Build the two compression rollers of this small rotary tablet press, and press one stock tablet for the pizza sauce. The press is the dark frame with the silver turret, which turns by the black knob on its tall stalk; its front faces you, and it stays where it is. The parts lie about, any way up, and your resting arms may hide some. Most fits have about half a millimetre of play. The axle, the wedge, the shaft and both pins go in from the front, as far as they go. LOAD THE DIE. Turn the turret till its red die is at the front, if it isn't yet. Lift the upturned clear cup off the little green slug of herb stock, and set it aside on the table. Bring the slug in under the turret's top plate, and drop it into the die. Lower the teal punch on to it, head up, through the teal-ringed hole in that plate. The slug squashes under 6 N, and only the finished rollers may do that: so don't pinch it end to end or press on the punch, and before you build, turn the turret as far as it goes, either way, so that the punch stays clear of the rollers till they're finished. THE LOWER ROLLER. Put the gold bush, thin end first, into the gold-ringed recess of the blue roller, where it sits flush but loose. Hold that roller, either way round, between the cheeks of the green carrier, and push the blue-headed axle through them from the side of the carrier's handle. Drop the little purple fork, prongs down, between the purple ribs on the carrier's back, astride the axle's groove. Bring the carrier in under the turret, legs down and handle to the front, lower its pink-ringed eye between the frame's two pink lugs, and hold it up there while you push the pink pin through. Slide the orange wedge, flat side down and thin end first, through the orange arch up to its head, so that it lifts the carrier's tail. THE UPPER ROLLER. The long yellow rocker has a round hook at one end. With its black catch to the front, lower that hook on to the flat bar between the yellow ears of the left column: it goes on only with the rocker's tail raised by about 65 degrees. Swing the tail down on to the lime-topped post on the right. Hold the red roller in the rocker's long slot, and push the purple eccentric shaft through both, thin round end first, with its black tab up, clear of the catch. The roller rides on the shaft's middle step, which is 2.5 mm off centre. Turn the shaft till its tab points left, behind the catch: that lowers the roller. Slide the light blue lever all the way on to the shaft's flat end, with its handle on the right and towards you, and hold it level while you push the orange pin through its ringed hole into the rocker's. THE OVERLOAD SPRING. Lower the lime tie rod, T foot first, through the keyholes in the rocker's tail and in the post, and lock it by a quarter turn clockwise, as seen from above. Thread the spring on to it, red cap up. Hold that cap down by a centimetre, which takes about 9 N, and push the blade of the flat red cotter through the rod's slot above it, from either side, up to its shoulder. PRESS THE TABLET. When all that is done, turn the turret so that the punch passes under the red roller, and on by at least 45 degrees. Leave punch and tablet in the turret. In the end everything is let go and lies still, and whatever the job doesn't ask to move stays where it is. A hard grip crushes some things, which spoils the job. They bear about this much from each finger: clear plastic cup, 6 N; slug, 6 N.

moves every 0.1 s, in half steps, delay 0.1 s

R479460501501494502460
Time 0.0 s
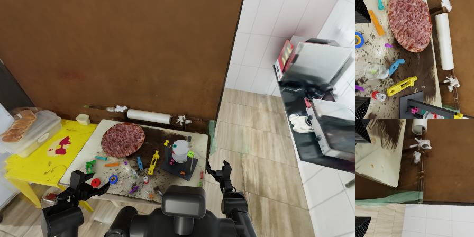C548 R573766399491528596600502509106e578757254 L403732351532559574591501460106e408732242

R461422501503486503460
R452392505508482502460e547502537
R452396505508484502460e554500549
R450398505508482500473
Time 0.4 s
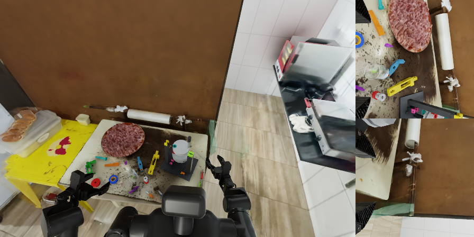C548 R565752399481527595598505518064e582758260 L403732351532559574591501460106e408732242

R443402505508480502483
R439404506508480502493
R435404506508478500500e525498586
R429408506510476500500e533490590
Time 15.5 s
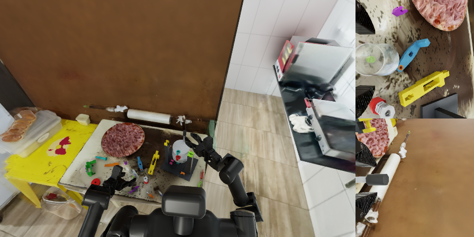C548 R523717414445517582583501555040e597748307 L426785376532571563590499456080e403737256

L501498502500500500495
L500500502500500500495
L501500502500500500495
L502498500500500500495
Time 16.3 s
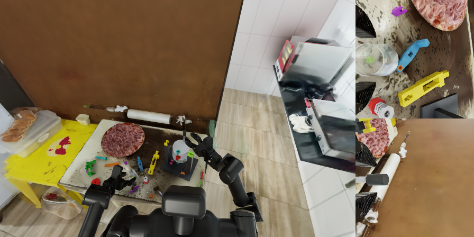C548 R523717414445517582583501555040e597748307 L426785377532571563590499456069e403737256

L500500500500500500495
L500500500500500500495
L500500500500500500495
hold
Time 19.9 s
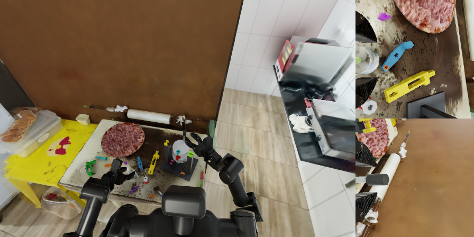C548 R523717414445517582583501555040e597748307 L427772380532571563590499456056e401738265

L514494528
L514494528
L512492527e488494532
L510494521e487490522
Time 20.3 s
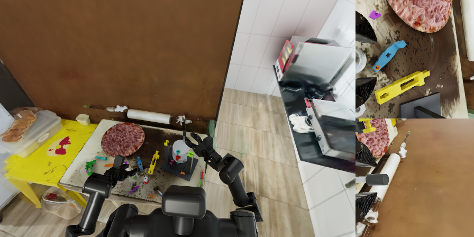C548 R523717414445517582583501555040e597748307 L430771386532571563590499456056e400739272

L506496520
L511496523
L512496527
L514496528
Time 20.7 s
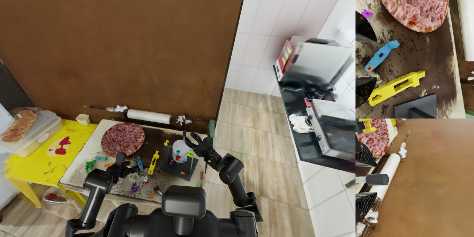C548 R523717414445517582583501555040e597748307 L432770390532571563590499456056e399738277

L512496527
L512494527e491490531
L512494527e489486530
L510494527
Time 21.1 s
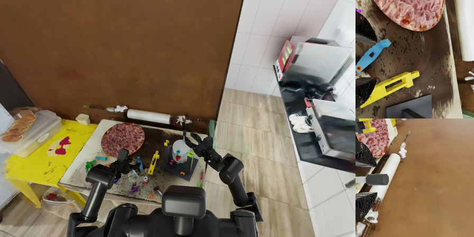C548 R523717414445517582583501555040e597748307 L434769396532571563590499456056e399738284

L508498518
L508498518
L511500523
L512498527e492486527
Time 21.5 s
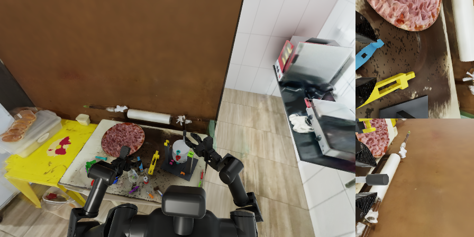C548 R523717414445517582583501555040e597748307 L436768400532571563590500456056e398737289

L515500526e490482526
L508498527
L514498528
L512498527
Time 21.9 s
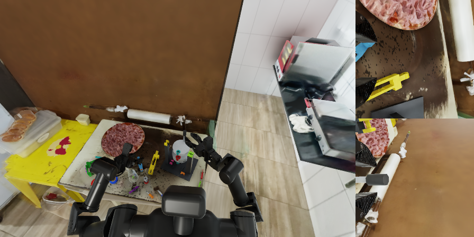C548 R523717414445517582583501555040e597748307 L439768405532571563590499456056e398735294

L514498528
L508500518e492484517
L508500518e488482516
L505504522
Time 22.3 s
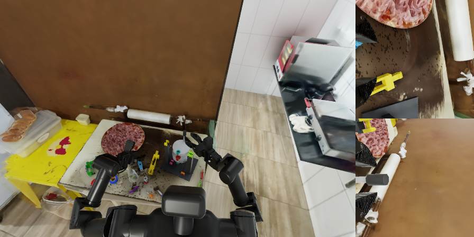C548 R523717414445517582583501555040e597748307 L441767410532571563590499456056e398734299

L515502526
L514502528
L514502528
L514502530e502488527
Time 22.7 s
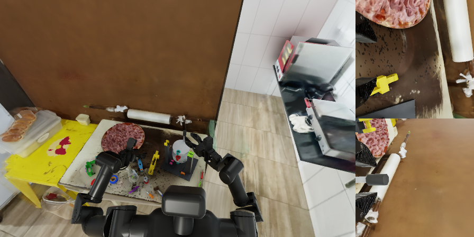C548 R523717414445517582583501555040e597748307 L443768415531571563590500456056e399733304

L514500530e500486527
L510502527
L508500518
L509502516
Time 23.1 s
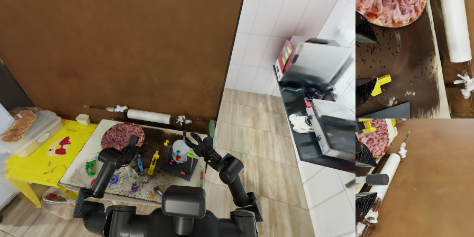C548 R523717414445517582583501555040e597748307 L445768420532571563590499456056e400731309

L508502518
L512504519
L510502519e500490516
L509502516e499488514
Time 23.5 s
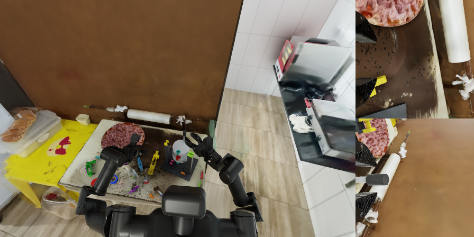C548 R523717414445517582583501555040e597748307 L447769423532571563590499456056e402731312

L505504515
L505504513
L507502512
L508500510
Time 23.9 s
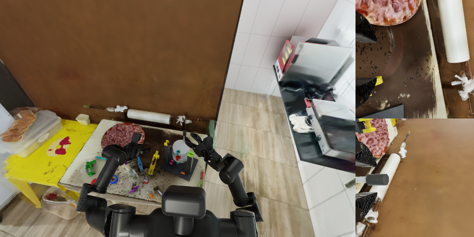C548 R523717414445517582583501555040e597748307 L448770426531571563590500456056e402730314

L506502510
L504502509
L504502509
L506500508
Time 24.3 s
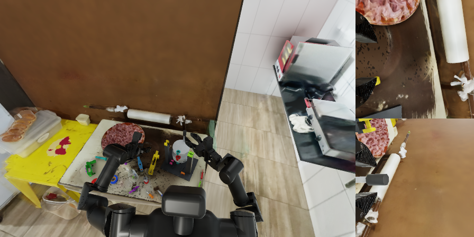C548 R523717414445517582583501555040e597748307 L449770428531571563590500456056e403730316

L504502507
L504502507
L505502505
L505500505e497492505
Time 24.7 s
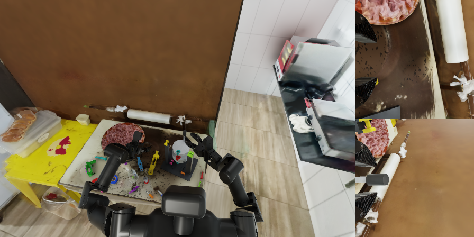C548 R523717414445517582583501555040e597748307 L449770429531571563590500456056e404730317

L504500507e495490505
L499502506
L503502505
L501502504
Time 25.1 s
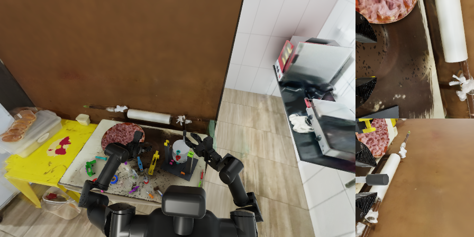C548 R523717414445517582583501555040e597748307 L450770430532571563590499456056e403729318

L503500507
L504500507
L505500505
L503500503
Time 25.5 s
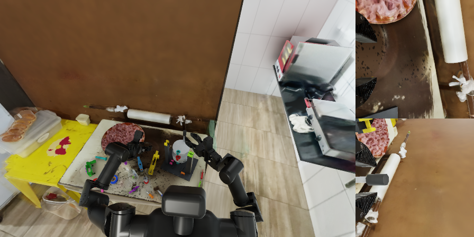C548 R523717414445517582583501555040e597748307 L450770431531571563590500456056e404729319

hold
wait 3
L503502507e503500505
L506508526499498496500e514500518
L514514546499496494500e527502533
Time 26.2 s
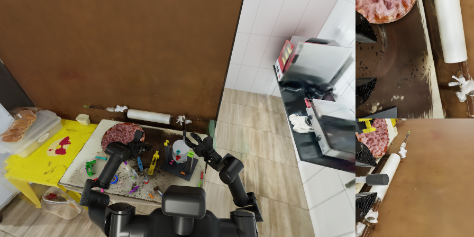C548 R523717414445517582583501555040e597748307 L451771433532571563590499456056e405729320

L520520564499496494500e541498546
L530522575499496494500e552492557
L535522580e561484565
L541520579e567476567
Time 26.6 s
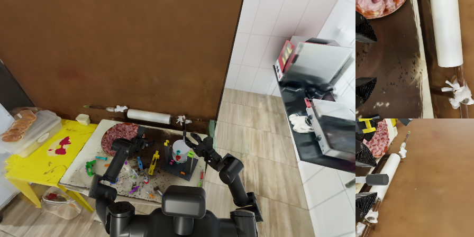C548 R523717414445517582583501555040e597748307 L456775446533569564591495458056e414728329

L541514573500502502500e567470565
L537506564499504506500e563466558
L529500552500504508500e555464548
L522496540501504506500e541470534
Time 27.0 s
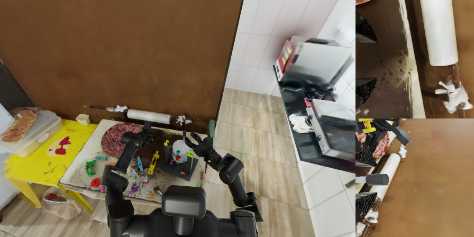C548 R523717414445517582583501555040e597748307 L464778460533570563590497457056e426723341

L509498523e524482520
L502498509e509494506
hold
hold
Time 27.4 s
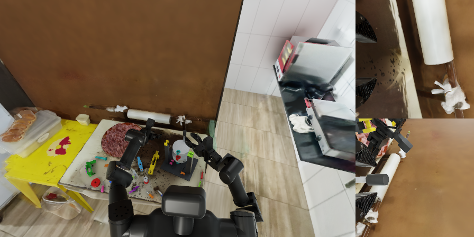C548 R523717414445517582583501555040e597748307 L466777464532571563590499455056e431719345

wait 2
L500508500
L500512500
L498514500
L499516498
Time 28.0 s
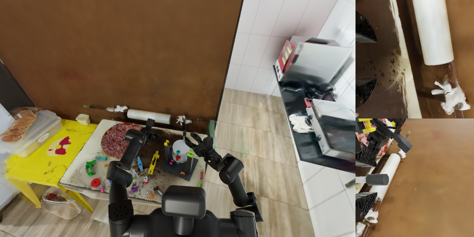C548 R523717414445517582583501555040e597748307 L466778464532571563590499456056e432719345

L500516498
L500514498
L500512498
L500512498
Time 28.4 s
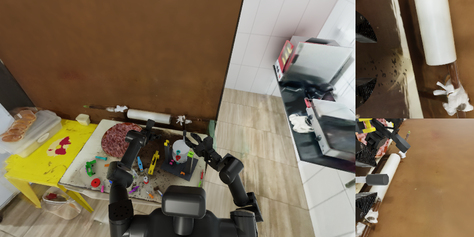C548 R523717414445517582583501555040e597748307 L466780464532571563590499456056e432720345

L500510498
L500510498
L499510498
L500510498
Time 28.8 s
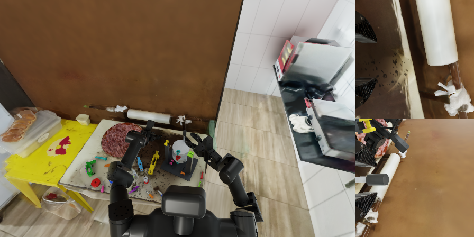C548 R523717414445517582583501555040e597748307 L466781464532571563590499456056e432720345

L500510498
L500510498
L500510498
L500510498
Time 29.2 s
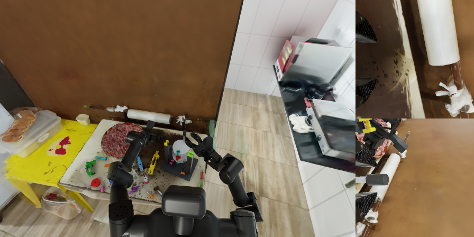C548 R523717414445517582583501555040e597748307 L466783464532571563590499456056e433720345

L500510498
L500510498
L500510498
L500508498
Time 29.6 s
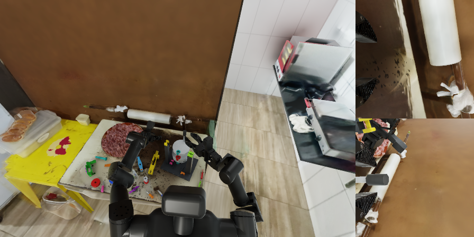C548 R523717414445517582583501555040e597748307 L466784464532571563590499456056e433721345

L500506498
L500504498
L500504498
hold
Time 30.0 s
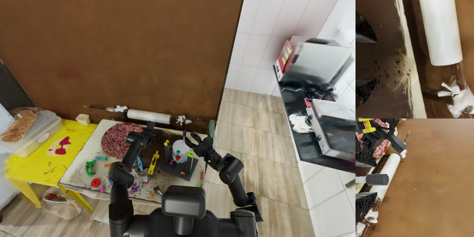C548 R523717414445517582583501555040e597748307 L466784464532571563590499456056e433721345

hold
hold
hold
L500500500501500502534
L500500500501500502534
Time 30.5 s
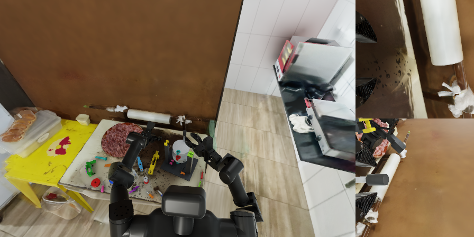C548 R523717414445517582583501555040e597748307 L466785464532571563590499456059e433721345

L500500500500500500526
L496500499500500500510
hold
hold
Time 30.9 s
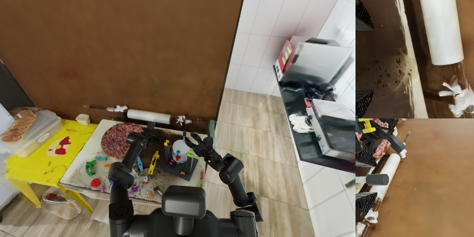C548 R523717414445517582583501555040e597748307 L466785464532571563590499455090e433721344

hold
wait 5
L497500495e495504497
L490496481500498498500e477514484
L481494465e456522469
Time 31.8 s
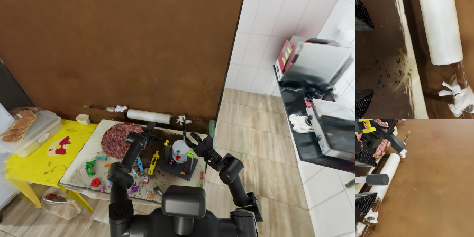C548 R523717414445517582583501555040e597748307 L465784463532571563590500456090e431722343

L476490451e445526461
L479488450e450522460
L488490462500502502500e467514472
L496496483e486506489
